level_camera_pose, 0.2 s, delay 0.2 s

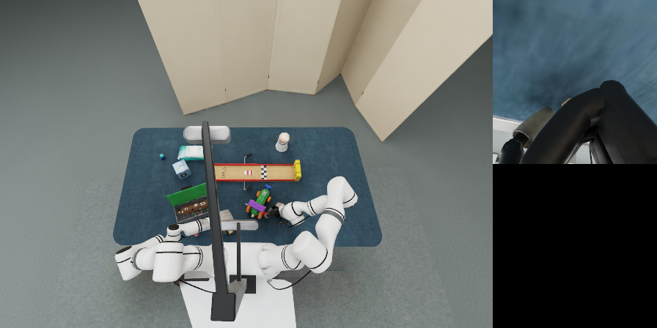R 81 1216 270, -91 42 -2, 34 76 56, 22, tips -17 97 116, -34 122 143, -32 80 87, -42 81 67, -56 83 55. L -112 1242 198, 25 87 -43, 87 0 50, 45, tips -3 90 125, 12 134 146, 18 80 84, 35 78 77, 50 82 63. Camera 1260, -2 90 43, 100 2 0
R520804317409542498534576556022t500500500i500500500m500500500r500500500l500500500 L472810300525587457587500550045t500500500i500500500m500500500r500500500l500500500

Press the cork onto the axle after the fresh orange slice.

R520804317409542498534576556004t500500501 L472812299525587457586500550005t499506491i501487498
